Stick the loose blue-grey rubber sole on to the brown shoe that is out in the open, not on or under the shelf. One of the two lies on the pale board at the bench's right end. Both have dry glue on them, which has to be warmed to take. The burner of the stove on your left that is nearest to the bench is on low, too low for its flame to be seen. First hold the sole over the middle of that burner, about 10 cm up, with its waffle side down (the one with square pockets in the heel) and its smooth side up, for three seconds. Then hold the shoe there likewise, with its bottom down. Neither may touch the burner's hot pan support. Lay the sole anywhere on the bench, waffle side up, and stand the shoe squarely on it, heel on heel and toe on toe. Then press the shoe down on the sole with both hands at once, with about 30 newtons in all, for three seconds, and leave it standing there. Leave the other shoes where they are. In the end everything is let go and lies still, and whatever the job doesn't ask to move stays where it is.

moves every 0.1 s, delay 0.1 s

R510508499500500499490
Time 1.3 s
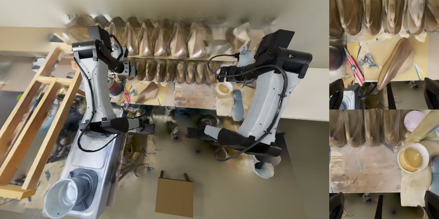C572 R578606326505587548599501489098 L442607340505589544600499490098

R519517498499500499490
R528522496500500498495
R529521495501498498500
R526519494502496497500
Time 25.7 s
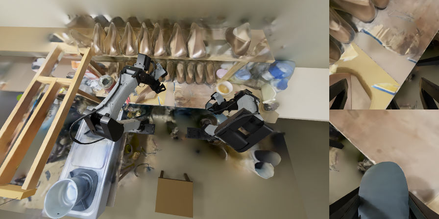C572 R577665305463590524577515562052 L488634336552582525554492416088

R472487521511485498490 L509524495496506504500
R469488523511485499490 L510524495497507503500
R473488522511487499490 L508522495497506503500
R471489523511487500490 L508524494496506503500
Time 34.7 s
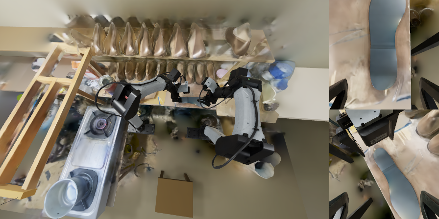C572 R552634316448579532557505582087 L524661328556582496497497400088

hold
L504513500500501500500
L509523500
L506524496
L501528492497501503500
L500527492497501503500
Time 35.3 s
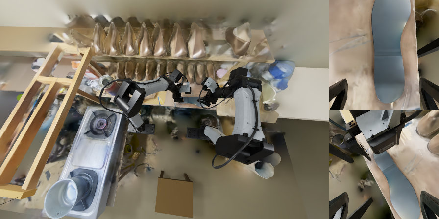C572 R552634316448579532557505582087 L529664330559581498495501400088

L498531491496501504500
L496530489496501505500
L495526490496500504500
L494523490497500504500
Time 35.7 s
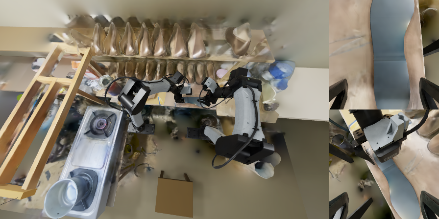C572 R552634316448579532557505582087 L531670330559581497493500400088

L493522491497500504500
L493522490497500504500
L493522491497499504500
L493521490496499504500
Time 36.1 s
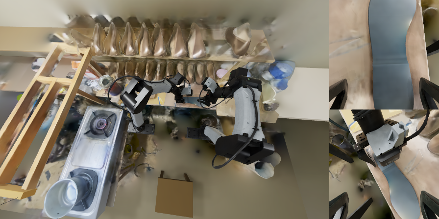C572 R552634316448579532557505582087 L532672330559581496493501400088

L491519491496499505500
L490516491496499505500
L491513492497499504500
L491512492497499504500
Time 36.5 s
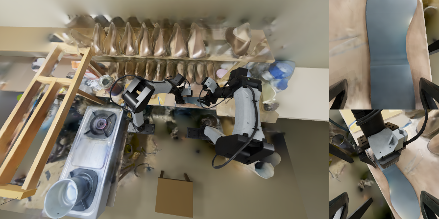C572 R552634316448579532557505582087 L533674329559581496492500400088

L491512492497499504500
L491512492497499504500
L491511493497499504500
L493508495498499503500
L496505498
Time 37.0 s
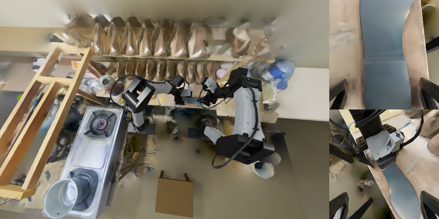C572 R552634316448579532557505582087 L531677328557582494492498400088

L498502499
L499501500
hold
hold
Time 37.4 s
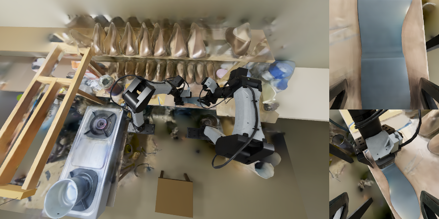C572 R552634316448579532557505582087 L531677327556583494493498400088

L500502500500500500492
L500505500500500500492
L500505500500500500484
L500503501500500499484
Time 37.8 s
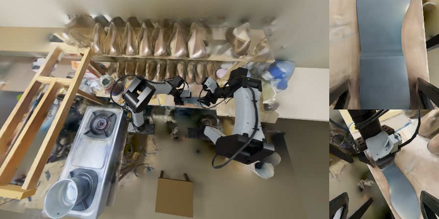C572 R552634316448579532557505582087 L531678327556583494493497400075

L500503500500500500484
L500503500500500500484
L499502500500500500484
L499502500500500500484
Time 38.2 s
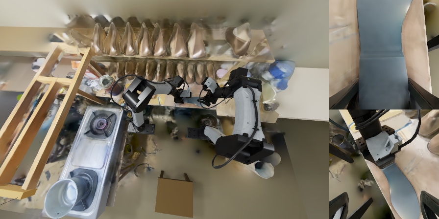C572 R552634316448579532557505582087 L531678327556583494493498400053

L499502500500500500484
L499502499500500500492
L499502500500500500492
L499502499500500500492
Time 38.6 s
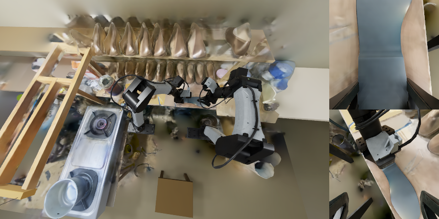C572 R552634316448579532557505582087 L531678327556583494493498400052

L499502499
L499502499
L499502499
L495488498
L491474496
R498500500499501501500 L482465498500497499490
R495500500498503502500 L476456502502494496490
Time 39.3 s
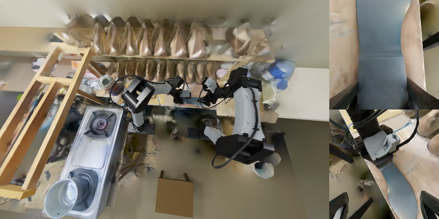C572 R552634316448579532557505582087 L527677324553585491493493400052

R494500500497504503500 L473452508504492493490
R494500499497503503500 L481460510505493493490
R491500498496504504500 L479467510504491492490
R489500499495505505500 L472472508503489492490
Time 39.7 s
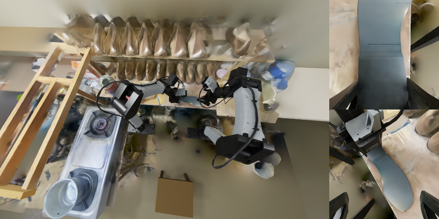C572 R551634316448579532560508579087 L519669325554584496501495400052

R487501499494506506500 L464470510503486491490
R489501498495505506500 L476469510504489490490
R489502496494506506500 L476469508504489490490
R488503496493506507500 L472471505503488491490
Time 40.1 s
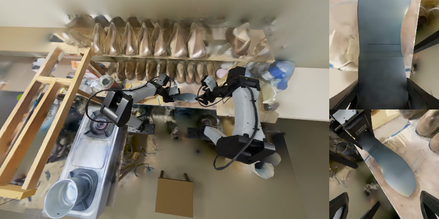C572 R549633317446578532564513576087 L507666326556582505515495401052

R486503495493506508500 L465469506503486491490
R488503495494505506500 L477472506504490492490
R488503495494506506500 L477473505504490492490
R488502495494506507500 L472474503503488493490
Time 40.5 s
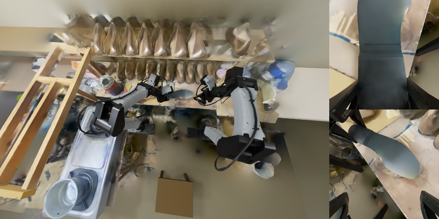C572 R546634317443576531567521571087 L496662327557581513529495405052

R487502495493507508500 L464472503504485493490
R486502495492507508500 L464469504506485493490
R486502494491508509500 L464470503506485493490
R487502494492508509500 L467472502505486494490
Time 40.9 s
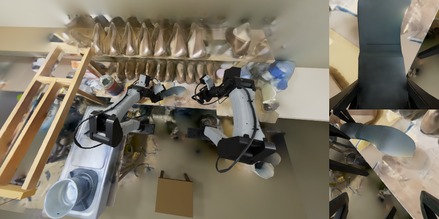C572 R544634317440574531571530564087 L482658327555580525548494412052

R487502495492508509500 L466473501506485495490
R486501494491508509500 L465473500507485495490
R487502494491508508500 L468474500508487496490
R488502494491508509500 L468474499508487497490
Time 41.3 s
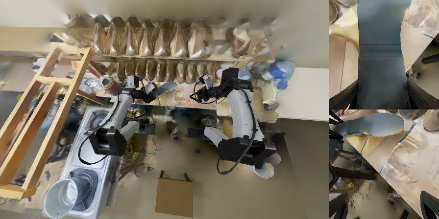C572 R541634317437571531573540556087 L468654326549579536565493425052

R488502494491508509500 L467474497508487498490
R489502494492507509500 L470474499509488498490
R489501494492508509500 L470472499510488499490
R488502494491508509500 L467471498511487500490
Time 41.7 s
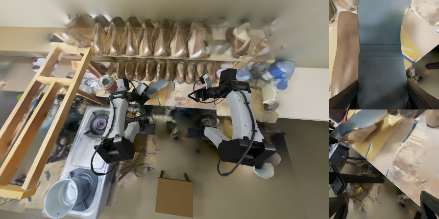C572 R539634318435568532574549546087 L457652323542580544579492439052

R489502494492507508500 L472470500512489501490
R490502494491508509500 L470467501513488503490
R490502494490508510500 L467466499513487503490
R490502493491507509500 L471466501513489504490
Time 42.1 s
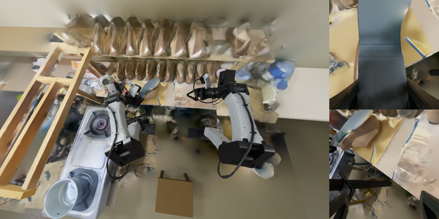C572 R537633318432565533573558536087 L445650320532580551590492456052

R490502494491507509500 L470465500514489505490
R490502494491508510500 L468465497513487505490
R491502494492507508500 L472466499513490506490
R491502493490507509500 L471467497513490507490
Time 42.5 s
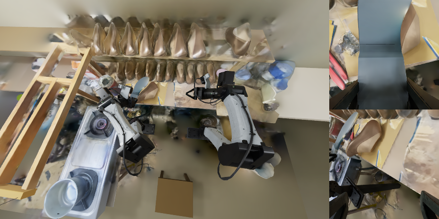C572 R535633318430562535571566526087 L435647317520578559596494474052

R491502493490508510500 L468467494513487507490
R492503494491507508500 L474469496512490508490
R491503493490507509500 L473468495513490509490
R491502494490508510500 L469469491512487509490
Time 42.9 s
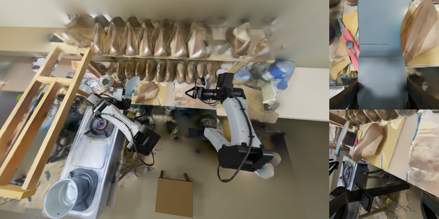C572 R533633318428558537567573516087 L426645313509577564600496491052

R492503493491507509500 L474471493511490509490
R493503493490508510500 L473471492511489509490
R493503494489508511500 L470473488511487509490
R493504493490507509500 L474474491509490509490
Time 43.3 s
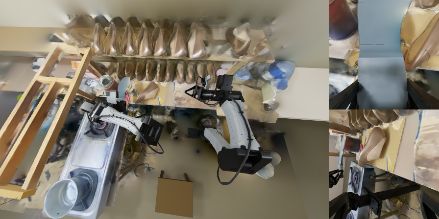C572 R532633318426554539561579505087 L416643307494574567599498512052

R493503493489507510500 L473475490509489509490
R493503494489508510500 L469476486509487509490
R494503494490507509500 L472477488508489509490
R494504493489508510500 L472479487507489509490
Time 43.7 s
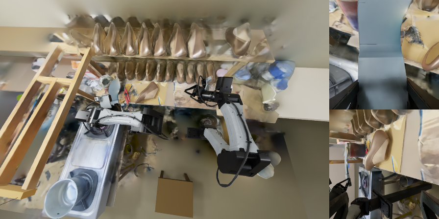C572 R531633318424550541553585494087 L408643301481572567596498529052

R494504494488509511500 L468481483507487509490
R495504494489507510500 L471482485506488509490
R495505494487508510500 L473486483505487507490
R495505495488509511500 L472489480505486505490
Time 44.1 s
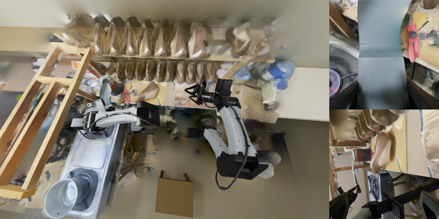C572 R530632318423547544544588483087 L399643294469570564590500544052

R495505494489508510500 L474492480505486503490
R496505493487508511500 L475497479504486502490
R496505494487509512500 L474500477503485502490
R496505495487509511500 L476502476502484500490
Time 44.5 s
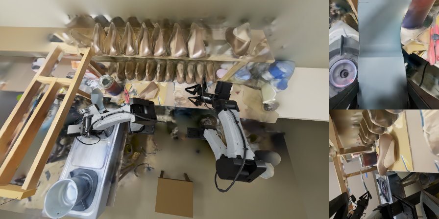C572 R529632318423542548532590472087 L390645286458569559581500558052

R496505495487509511500 L477507474501484498490
R497506496487509511500 L476510472499484498490
R498507496487509511500 L477511471499484497490
R498507496489507508500 L485506480499488498490
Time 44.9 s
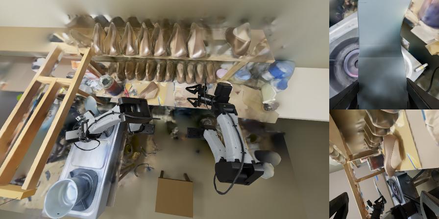C572 R529632317423538551519590461087 L382651278453573550571497571052

R498507496490506507500 L487504482499490499490
R498507497492505506500 L487502484498492500490
R499507498493505505500 L487503483498492500490
R499507498493504504500 L488501485498493501490
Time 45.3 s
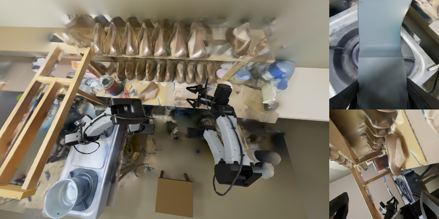C572 R529631317423536552510588454087 L379656273452576544564495577052

R499507497494504503500 L489499487498494502490
R499507498496503502500 L491497489498495502490
R499507498496503501500 L492497490499495502490
R499508498496503501500 L492496490499496502490
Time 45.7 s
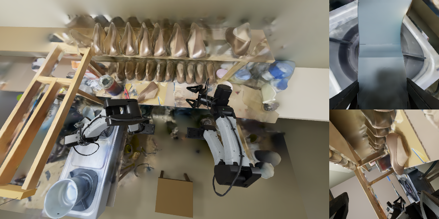C572 R528631317423535553505587450087 L377658270452578540560496580052

R500508498497503501500 L492496491499496502490
R500508499497504501500 L491495491499496503490
R500508499497503500500 L491492492499497504490
R500508499498503499500 L494491494500498503490
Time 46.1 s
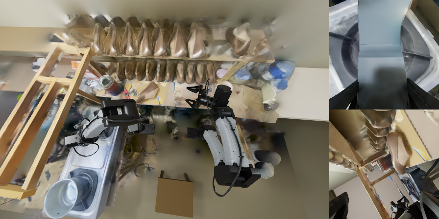C572 R528631317422534553502586449087 L376660269452579537558496582052

R501508499498502498500 L495490496500498504490
R501508500 L494489496500498504490
R501506500 L494489496500499504490
R500505499 L494488497500499505490
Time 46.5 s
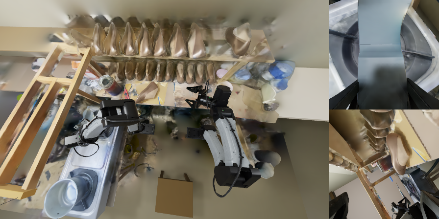C572 R528632317423535554502585448087 L376661268452580537557496582052

R500504499 L494489497500500505490
L495489499500500505490
L495489500500500504490
L496490501500501504490
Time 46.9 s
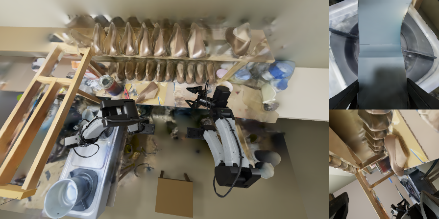C572 R528633317424536554503585447087 L376660267451579536556497583052

L496493500
L497494500
L497495499
L497496499
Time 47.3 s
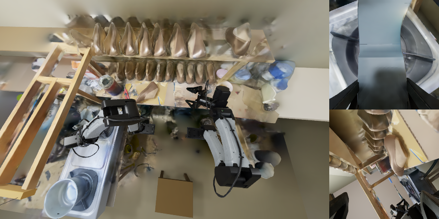C572 R528633317424536554503585447087 L375658268450578537556498582052

L498498499
hold
hold
hold
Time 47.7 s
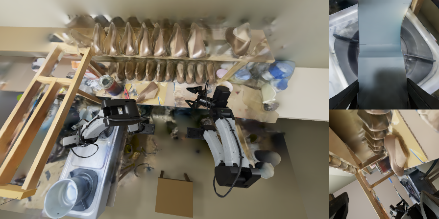C572 R528633317424536554503585447087 L375658268449578537557498582052

hold
hold
hold
hold
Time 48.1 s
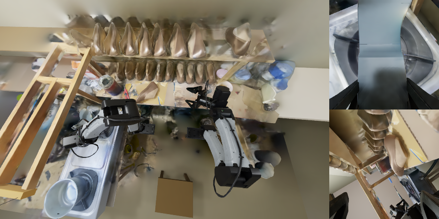C572 R528633317424536554503585447087 L375658268449578537557498582052

hold
hold
hold
hold
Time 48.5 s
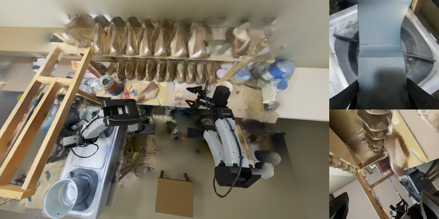C572 R528633317424536554503585447087 L375658268449578537557498582052

hold
hold
hold
hold
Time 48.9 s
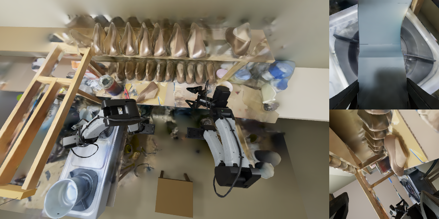C572 R528633317424536554503585447087 L375658268449578537557498582052

hold
hold
hold
hold
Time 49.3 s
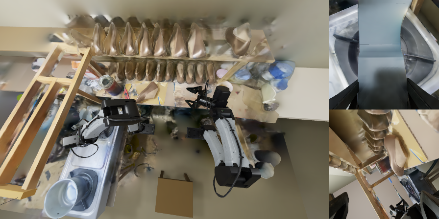C572 R528633317424536554503585447087 L375658268449578537557498582052

hold
hold
hold
hold
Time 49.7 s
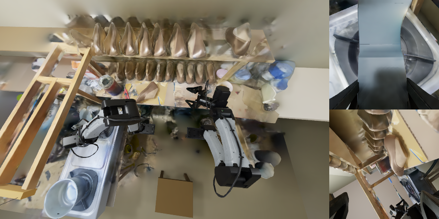C572 R528633317424536554503585447087 L375658268449578537557498582052

hold
hold
hold
hold
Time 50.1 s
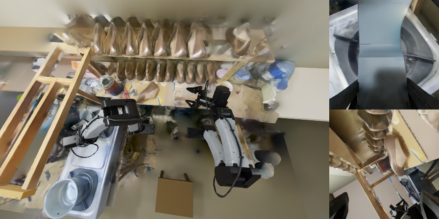C572 R528633316424536554503585447087 L375658268449578537557498582052

hold
hold
hold
hold
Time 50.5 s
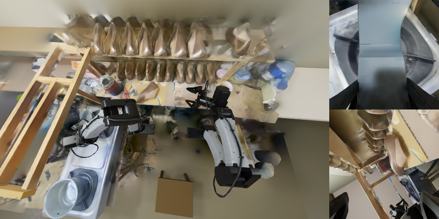C572 R528633316424536554503585447087 L375658268449578537557498582052

hold
hold
hold
L508494510502500499490
L516487519504501499490
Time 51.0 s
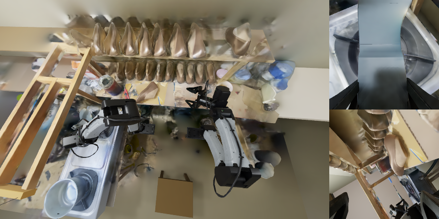C572 R528633316424536554503585447087 L375658268449578537557498582052

L523479527505502499490
L526475532506502500490
L527476535508503499490
L519483526507501499490
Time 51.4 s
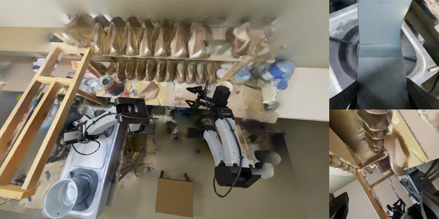C572 R528633316424536554503585447087 L383651275451577541559495581052

L520484525507502498490
L524483527508502496490
L528478532508504496490
L518480524507503498490
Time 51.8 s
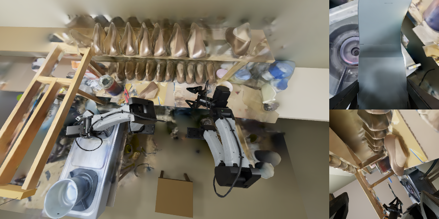C572 R528633316424536554503585447087 L390646283456577546561488578052

L520481524508503497490
L526482526508503494490
L532479531509505494490
L522482523507503497490
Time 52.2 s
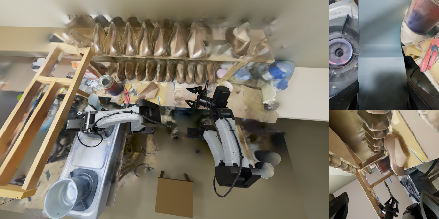C572 R528633316424536554503585447087 L398641290461576552564481575052

L523484522507503495490
L529485523508504491490
L535482527508506490490
L525485520507504494490
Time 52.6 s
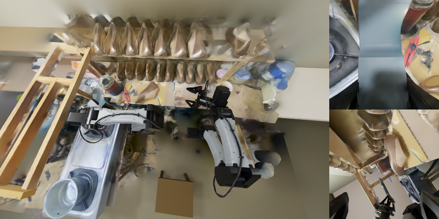C572 R528633316424536554503585447087 L406636297470575558567473570052

L527485519507504492490
L533486520507505489490
L539484524508507487490
L528487518507504491490
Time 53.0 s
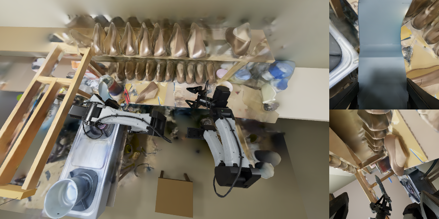C572 R528633316424536554503585447087 L415631303480574564569464563052

L529488516506504489490
L535489517506506486490
L538488518506507485490
L541488517506508484490
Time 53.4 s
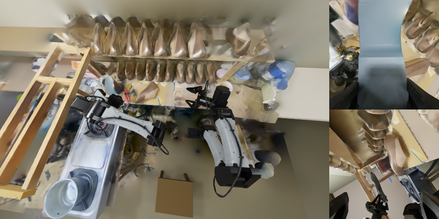C572 R528633316424536554503585447087 L424627308492572569570455555052

L544488516505508482490
L539490512504506484490
L540491511503506482490
L542492510503507481490
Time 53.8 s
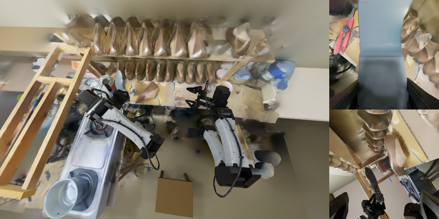C572 R528633316424536554503585447087 L436624313510569571569443545052

L535493508502506483490
L537494507501506482490
L542495507501508480490
L535497504500507483490
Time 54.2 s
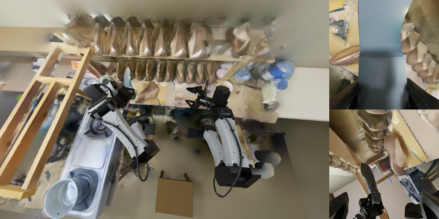C572 R528633316424536554503585447087 L448620316528564572565432535052

L537503500497506480490
L541506501495508479490
L535509499494507481490
L536512496491507479490
